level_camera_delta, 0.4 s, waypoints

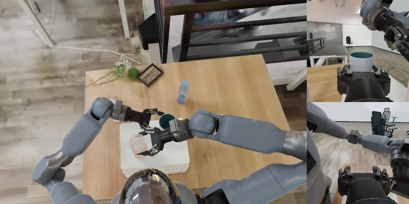R -82 906 215, -83 55 -13, -16 -1 99, 69. L 44 954 322, 96 14 -22, -23 0 -97, 75. Camera 1250, -2 91 41, 100 2 0

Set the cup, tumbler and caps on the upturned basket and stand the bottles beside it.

R500506500500500500534 L500506500500499501529
